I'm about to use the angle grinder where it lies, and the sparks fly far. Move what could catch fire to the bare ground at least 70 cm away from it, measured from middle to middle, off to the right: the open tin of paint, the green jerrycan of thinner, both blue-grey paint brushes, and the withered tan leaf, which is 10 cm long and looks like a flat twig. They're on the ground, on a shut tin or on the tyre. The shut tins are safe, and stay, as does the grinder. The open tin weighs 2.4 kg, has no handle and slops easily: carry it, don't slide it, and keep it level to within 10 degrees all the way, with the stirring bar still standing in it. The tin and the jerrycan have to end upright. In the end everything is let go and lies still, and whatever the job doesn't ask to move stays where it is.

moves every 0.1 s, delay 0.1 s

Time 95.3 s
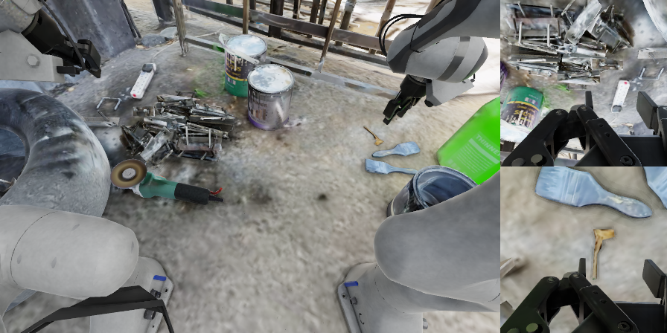C555 R618646400499600502413500450062e587516305 L412579367498588547400496504050e410537217

R497495482497502499500
R497497484497502499500
R497496485497502499500
R497495487497502498500
R497495487497502498500
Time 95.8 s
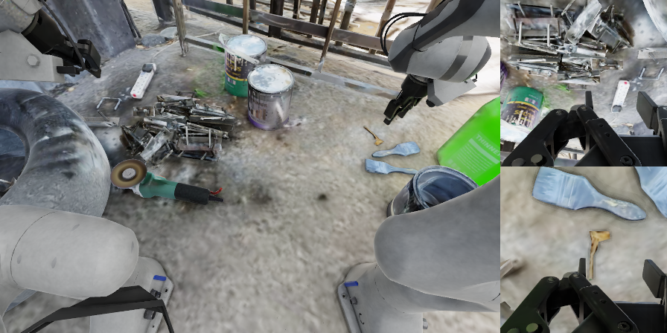C555 R618645398499600502413500450062e586515303 L412579367498588547400496504050e410537217

R498495487498501499500
R498495487
R498495487
R498495487
R497495487
R497495488
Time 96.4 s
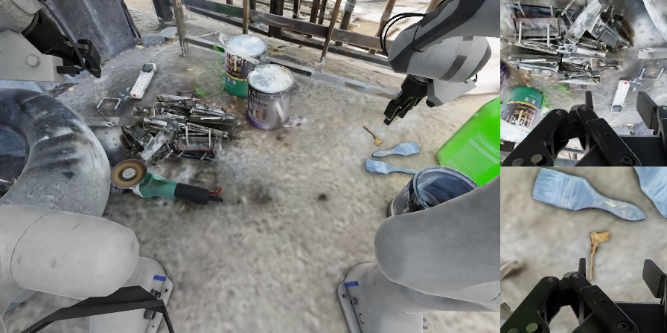C555 R618645397499600501413500451062e586515303 L412579367498588547400496504050e410537217

R498496491
R499497493
R499498494
R499498495
R499498496
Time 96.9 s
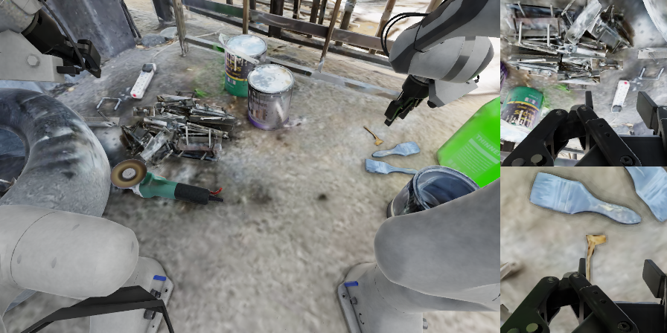C555 R617644396499600501413500451062e586514301 L412579367498588547400496504050e410537217

R499498496
R499498496
R499498496
R500498496
R500498496
R500499497
R500499498
hold
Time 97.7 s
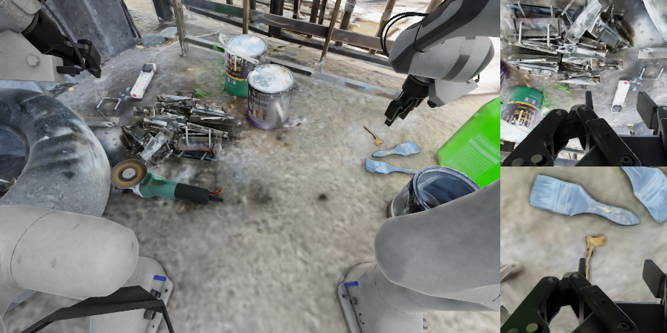C555 R617644395500600500413500451062e586514301 L412579367498588547400496504050e410537217

hold
hold
hold
hold
hold
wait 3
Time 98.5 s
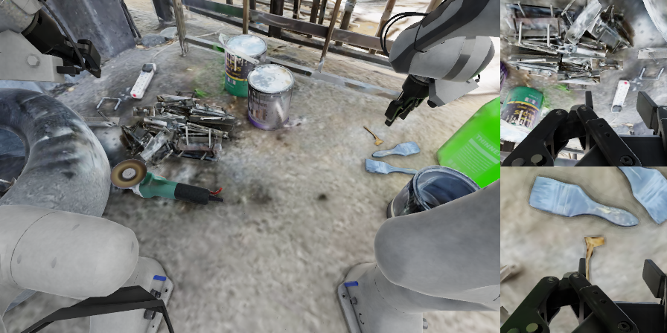C555 R617644395500600500413500451062e586514301 L412579367498588547400496504050e410537217

hold
hold
hold
hold
hold
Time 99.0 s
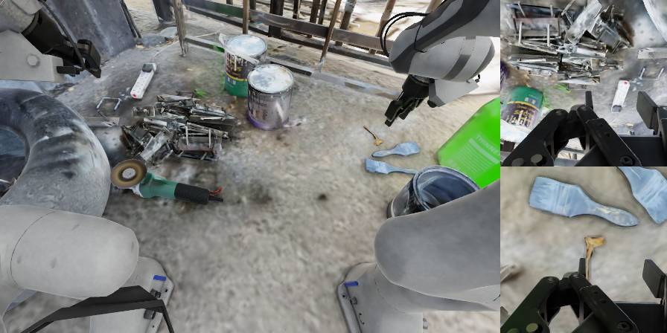C555 R617644395500600500413500451062e586514301 L412579367498588547400496504050e410537217

done
